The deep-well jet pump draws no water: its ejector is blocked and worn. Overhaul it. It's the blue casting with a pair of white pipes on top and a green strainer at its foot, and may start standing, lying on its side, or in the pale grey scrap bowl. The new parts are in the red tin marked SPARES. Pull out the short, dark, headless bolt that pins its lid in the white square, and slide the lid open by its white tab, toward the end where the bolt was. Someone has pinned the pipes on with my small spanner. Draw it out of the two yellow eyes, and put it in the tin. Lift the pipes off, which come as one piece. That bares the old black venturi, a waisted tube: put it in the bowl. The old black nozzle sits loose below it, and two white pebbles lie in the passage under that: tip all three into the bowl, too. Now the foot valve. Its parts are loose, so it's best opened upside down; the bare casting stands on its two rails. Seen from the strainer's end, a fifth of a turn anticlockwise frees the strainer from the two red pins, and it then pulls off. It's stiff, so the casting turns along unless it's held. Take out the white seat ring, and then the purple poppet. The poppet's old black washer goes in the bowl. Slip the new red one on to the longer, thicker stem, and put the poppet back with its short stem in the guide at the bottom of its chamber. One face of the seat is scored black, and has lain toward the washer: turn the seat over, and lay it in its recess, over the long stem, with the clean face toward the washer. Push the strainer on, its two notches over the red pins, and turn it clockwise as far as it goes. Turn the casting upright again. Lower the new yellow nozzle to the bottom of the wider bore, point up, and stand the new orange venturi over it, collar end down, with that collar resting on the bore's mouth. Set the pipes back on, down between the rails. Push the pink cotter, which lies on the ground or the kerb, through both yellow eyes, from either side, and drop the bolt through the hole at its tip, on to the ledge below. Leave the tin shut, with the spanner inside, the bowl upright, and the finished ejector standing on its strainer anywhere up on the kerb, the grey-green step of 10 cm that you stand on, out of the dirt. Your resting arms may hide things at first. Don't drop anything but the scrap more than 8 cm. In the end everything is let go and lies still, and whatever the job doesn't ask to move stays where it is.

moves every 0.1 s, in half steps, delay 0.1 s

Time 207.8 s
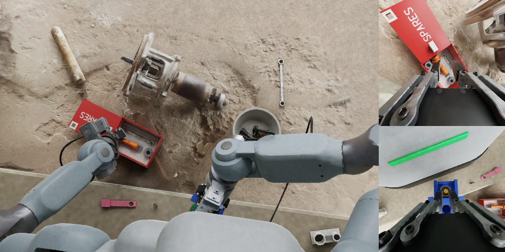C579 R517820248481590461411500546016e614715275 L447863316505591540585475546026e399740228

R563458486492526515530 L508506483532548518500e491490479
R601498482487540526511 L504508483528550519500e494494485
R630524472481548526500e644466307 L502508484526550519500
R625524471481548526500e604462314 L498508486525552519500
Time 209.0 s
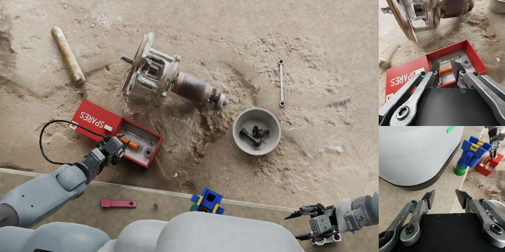C579 R581822237431571483469493595055e653690212 L454863312543573554566515427026e392731234

R630528478497522478500e500474454 L506500499498550534500e493484527
R628528478499520478500 L508496503498548536500
R611524482500518480500 L509494505497546539500
R591518485498514484500 L510496499493544541500
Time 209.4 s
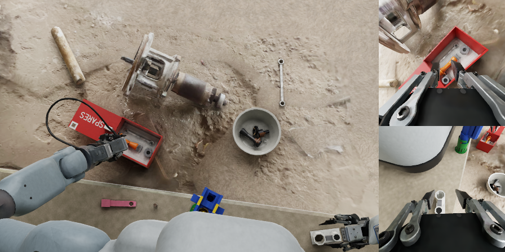C579 R606828233440580491483498598055e654685204 L454864311538585537529527408026e391728241

R549510492499508490500 L514494500491540543500
R518504496 L514494502489538546500
L520494500490538548500
L518494502490536548500
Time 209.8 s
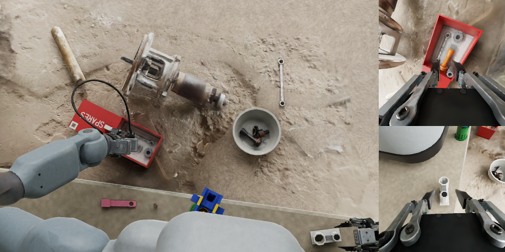C579 R615830232445583494487499599055e654684203 L454864309515596522492523403026e394727251

L516496500488534548500
L514496500488534550500
L510498503491530541500e566528558
L506500501492524535500e557528541
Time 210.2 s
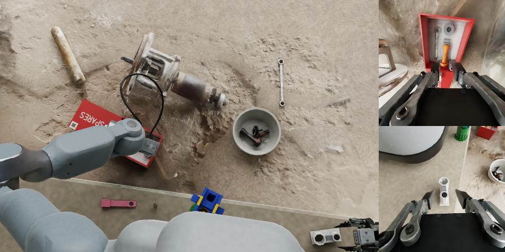C579 R615830232445583494487499599055e654684203 L456863309488598514465509407026e404731264

L496502499496510519500
hold
L492502501
hold
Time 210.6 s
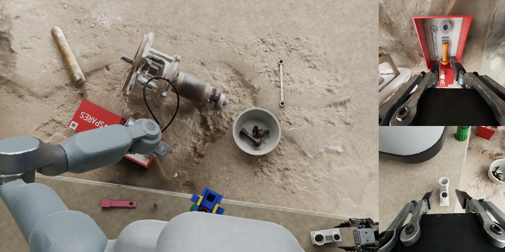C579 R615830232445583494487499599055e654684202 L458863309475596513455501411026e411735269

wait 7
R486520498 L492522503
R469542496500500502500 L487542508498500498500
R457558491 L477558507
R460562489499500504500 L473564513500498498500e521534475
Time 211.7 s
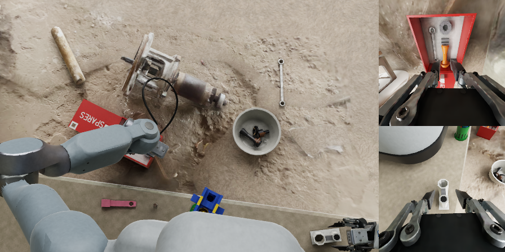C579 R610835232444583494488498599055e653688206 L457869310477596512454500411026e413737268

R471548490 L475564509e521534473
R483534490 L472560505498498498500
R494518497 L479542507
R496510499 L483528506
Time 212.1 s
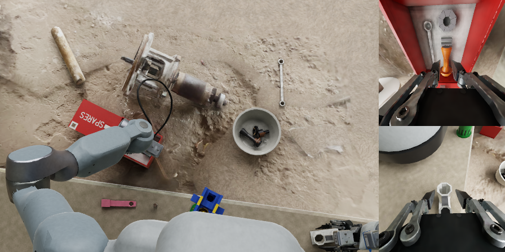C579 R604843230442581494488499599055e653695211 L453881311479597511454500411026e417743265

R502506500500500498460 L492514503
R502502500500500498460 L498506500
R500500500500500500460 L496502502500498500474
R500500500500500500467 L498500502500498500474e501506492
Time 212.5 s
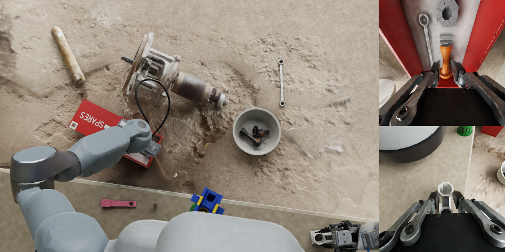C579 R604844230443582494488499599034e653695211 L452884312478597511455500411021e419744265

R500500500500498500467 L500500502500500500483
R500500500500498500467 L502500498500500500487
L500500500500500500487
L500500500500500500487
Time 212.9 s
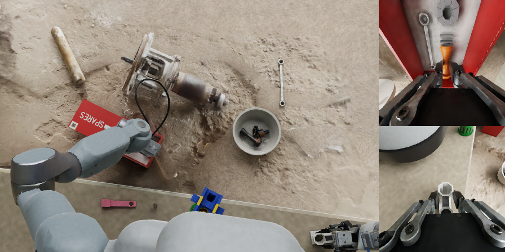C579 R605844230443582493487499599034e653695211 L451884312478597511455500411014e419745264

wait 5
L504478500
L506456497
L510442501
L514440500
L516438498
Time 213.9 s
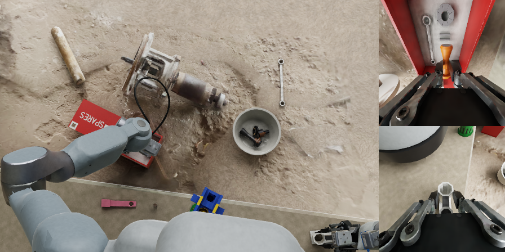C579 R604844230443582493487499599034e653695212 L452878311478597511455499411014e415742264

L514436498e470482488
L526424483488496485490e457474481
L542414463474490469490
L540412463467490462490
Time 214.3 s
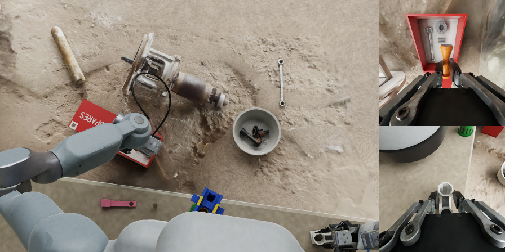C579 R604844230443582493487499599034e653695212 L456863306485599503457496410014e407736262

L543418458462490456490
L543422456460488455490
L537424457460486456490
L534426451462488454490
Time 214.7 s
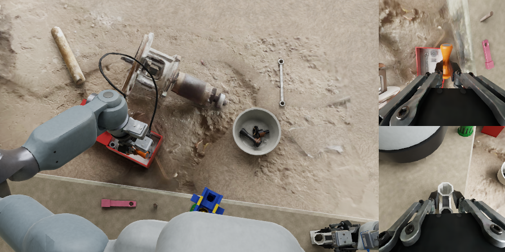C579 R604844230443582493487499599034e653695212 L467846295517595474460482410014e399729259

L536424447464490452490
L535422443470490449490
L539420441475492445490
L538418435483494442490
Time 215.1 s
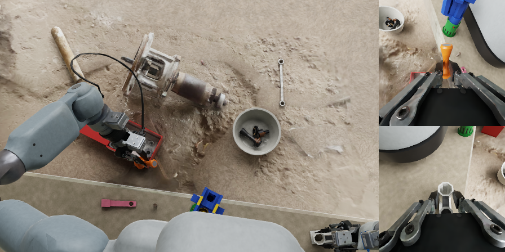C579 R604844230443582493487499599034e653695212 L476831285548576456458476412014e395726255

L542418432489494441490
L542416428493494440490
L546414428495494440490
L537428437496496448490
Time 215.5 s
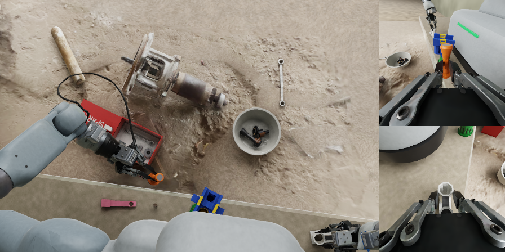C579 R604844230443582493487499599034e653695212 L487810270580538453453490412014e390725246

L532442448497498458490
L517472474499498478490
L505494491
hold
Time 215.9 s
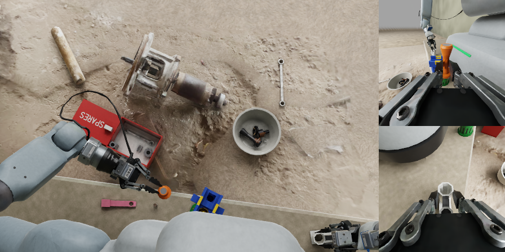C579 R604844230443582493487499599034e653695212 L492801262587517454454500411014e390726241

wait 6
L525500487
L551500474
L572496459
L577496454500500498490
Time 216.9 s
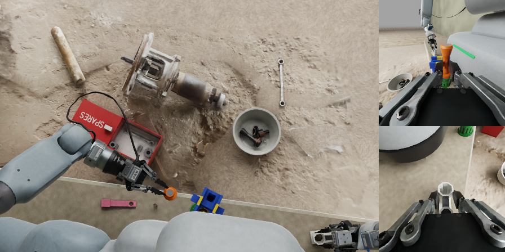C579 R604844230443582493487499599034e653695212 L498802260588518455454500411014e391728240

L579496452
L579494450e520534467
L573500455498500498490e524540465
L568504463
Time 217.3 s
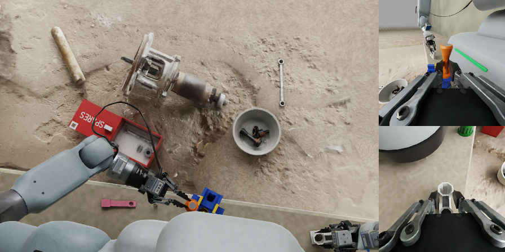C579 R604844230443582493487499599034e653695212 L513802251588519455455501411014e394733237

L538522479
L515532488
L500530496
L500512496e507508489
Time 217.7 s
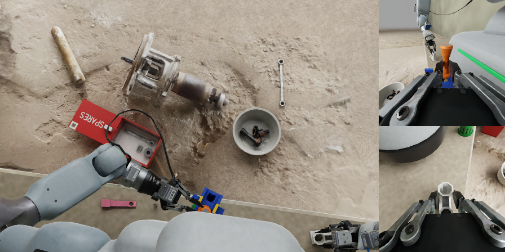C579 R604844230443582493487499599034e653695212 L520806248588518456455501410014e398738234

Le503504490
hold
L500506498
L501510496
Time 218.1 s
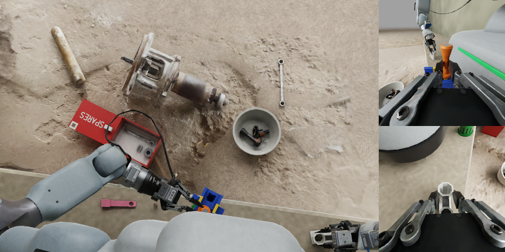C579 R604844230443582493487499599034e653695212 L520807248588518456455500411014e399739233

L500514498
L500514498
L500516496e510512487
L500514496e512514482
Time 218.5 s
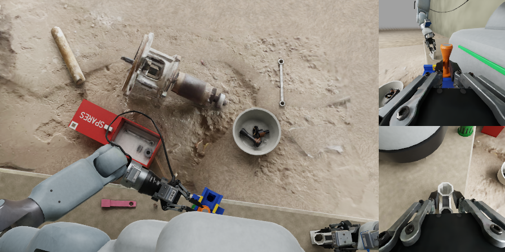C579 R604844230443582493487499599034e653695212 L520809248588518456455500411014e401741233

L500512500
L500514500
L500514498
L500512498
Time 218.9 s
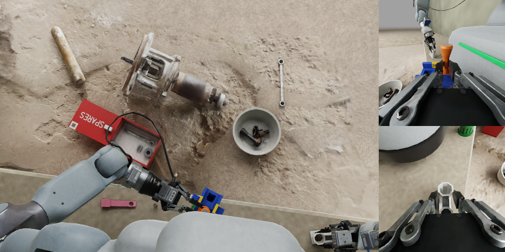C579 R604844230443582493487499599034e653695212 L520812248588518456455500411014e403743231

L500512498
L500510498e510510487
L500510498e510510487
L500510500
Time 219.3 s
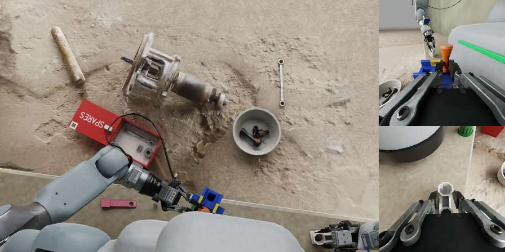C579 R604844230443582493487499599034e653695212 L520814248588518456455501411014e404744230

L498508500
L500500500
L500500500500500500490
hold
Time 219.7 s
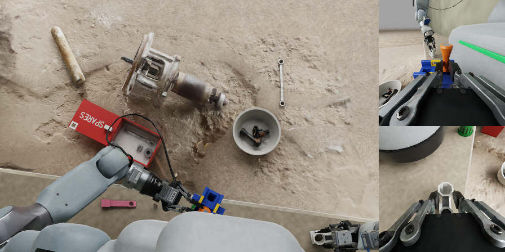C579 R604844230443582493487499599034e653695212 L520814248588517456455501411014e405745230

hold
hold
hold
R500472500 L500500500500500500519
R500442502 L500500500500500500519
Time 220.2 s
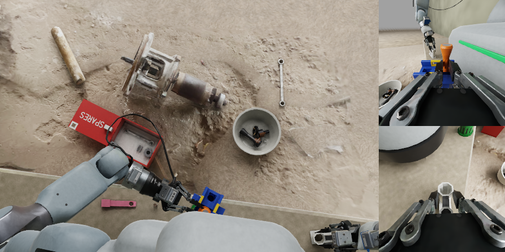C579 R604844230443582493487499599034e653695212 L520814248588517456455501411014e405745230

R462438533501494506490 L500500500500500500516
R419450562499484510490 L500500500500500500505
R393462584502480514490
R394468586502478514490
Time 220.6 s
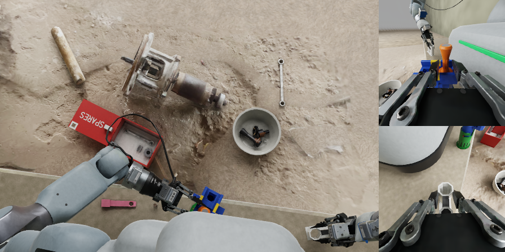C579 R599834234442580488482501598034e653691209 L520814248588517456455501411031e405745230

R397474581499478512490 L475496511
R398474585499478512490 L453492524
R399470581499476512490e479554561 L413506533503496510510
R403468578499476510490e473554562 L391518531504492516510
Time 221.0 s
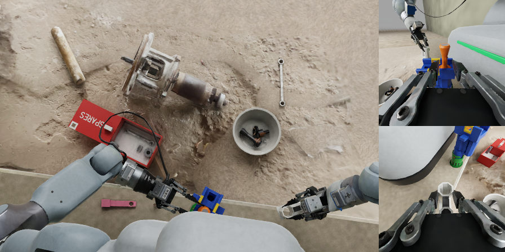C579 R575828251437574476464500593034e650700223 L514813250588517456455501411033e402742230

R402454574499474510490 L373536520505486524507
R403444566499470508490 L374550509507482527500e449440460
R409428560501466506490 L371554500506482530500e454440453
R413418549499462506490 L375552501506480530500
